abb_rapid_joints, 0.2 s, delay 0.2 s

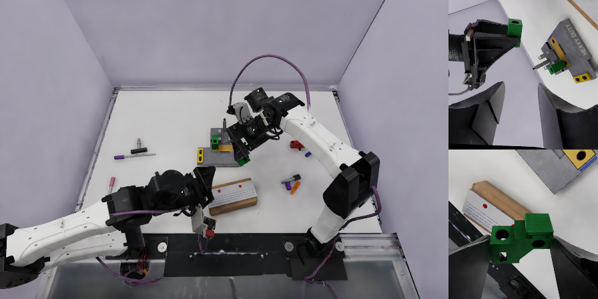R joints 32 101 97 -65 -20 -7, 281 -61 185, 9 46 -88, 66 -69 -29, 67. L joints -67 48 44 -25 -7 93, 169 51 233, 45 -74 -50, -16 49 -86, 44. Camera -109 13 853, 51 -1 -86, -1 -100 1
T_ROB_R: MoveAbsJ [31.8,101.4,97.0,-65.4,-20.0,-6.9], vmax, fine, tool0;
T_ROB_R: g_MoveTo 67.4;
T_ROB_L: MoveAbsJ [-67.4,48.3,43.6,-25.2,-6.5,92.7], vmax, fine, tool0;
T_ROB_L: g_MoveTo 44.3;

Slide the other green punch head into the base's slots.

T_ROB_R: MoveAbsJ [38.4,107.8,104.9,-62.5,-24.2,11.5], vmax, fine, tool0;
T_ROB_R: g_MoveTo 26.5;
T_ROB_L: MoveAbsJ [-65.3,56.1,38.1,-10.1,-8.3,96.5], vmax, fine, tool0;
T_ROB_L: g_MoveTo 43.7;
